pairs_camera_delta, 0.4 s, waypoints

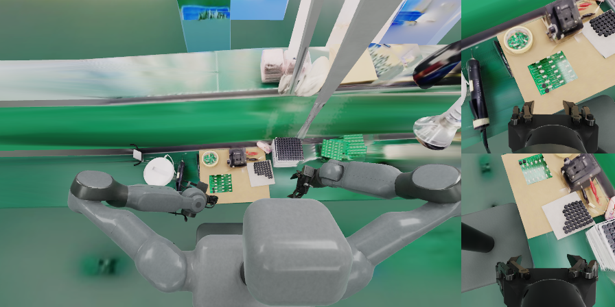R 276 159 1251, -33 30 90, 25 -89 39, 89. L -101 199 1286, 13 4 99, 93 33 -14, 59. Camera 1358, 0 -40 -92

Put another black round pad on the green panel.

done
